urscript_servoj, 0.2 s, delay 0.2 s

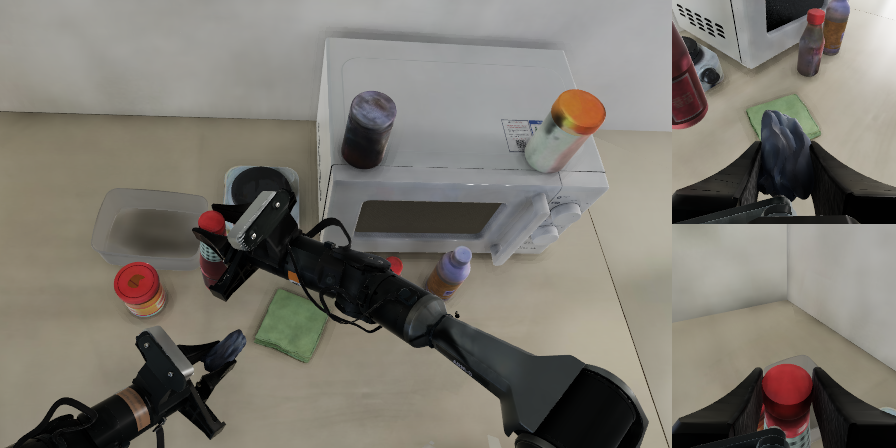R joints 40 94 -61 -50 -22 44, 329 80 280, 50 82 -26, 85 -52 -2, 33. L joints -51 69 -9 1 -26 -1, 190 77 141, 56 -66 -50, -76 -65 0, 28. Camera 0 -4 881, 48 -11 -87, -5 -99 10
servoj([0.6966, 1.6417, -1.0562, -0.8739, -0.3888, 0.7766]) # right
rq_move(170) # right
servoj([-0.8823, 1.2004, -0.1494, 0.0097, -0.4557, -0.0166]) # left
rq_move(182) # left

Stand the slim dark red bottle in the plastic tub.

servoj([0.7920, 1.7689, -1.2819, -0.4615, -0.1896, 0.4435]) # right
rq_move(255) # right
servoj([-0.8844, 1.2003, -0.1453, 0.0061, -0.4552, -0.0115]) # left
rq_move(255) # left
